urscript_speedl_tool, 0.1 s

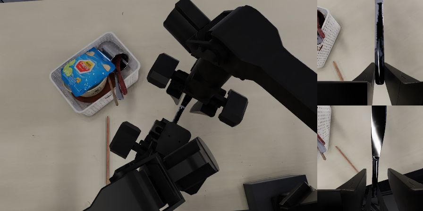R 56 541 148, -22 96 -15, 88 13 -46, 29. L 7 581 71, 10 87 49, 87 16 -46, 9. Camera 769, 0 96 26, 100 0 0

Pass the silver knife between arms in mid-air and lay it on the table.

speedl(in_tool([-0.001, 0.002, 0.034, 0.04, -0.04, -0.02]), a=5) # right
rq_move(155) # right
speedl(in_tool([0.000, 0.000, 0.000, 0.00, 0.00, 0.00]), a=5) # left
rq_move(255) # left
